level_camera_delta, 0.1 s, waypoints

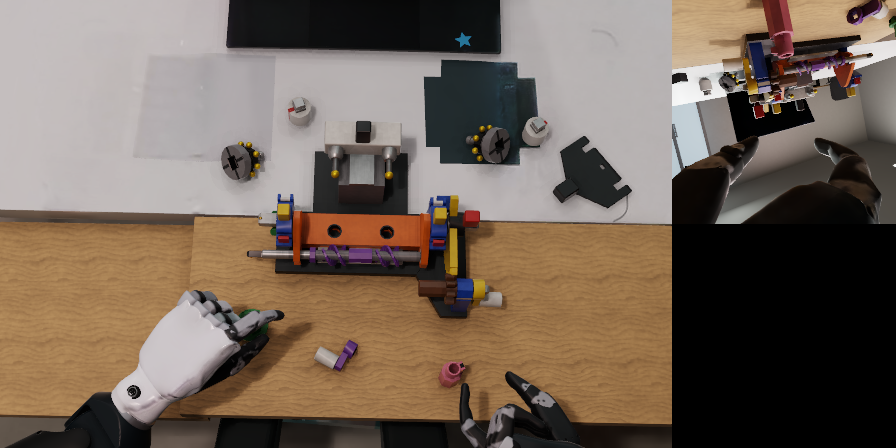R 163 983 183, -31 30 90, -94 -21 -26, 44, tips 11 87 164, 11 151 178, -5 101 117, -19 108 113, -38 117 111. L -73 988 243, 78 52 34, 39 -84 37, 34, tips 10 101 158, 11 159 162, 26 112 111, 34 109 111, 57 108 108. Camera 1117, 0 94 35, 100 0 0

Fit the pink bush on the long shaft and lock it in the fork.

R492565500509481487497t500499500i500501500m500500500 L501501497500501500506t500500500i500499500m500500500
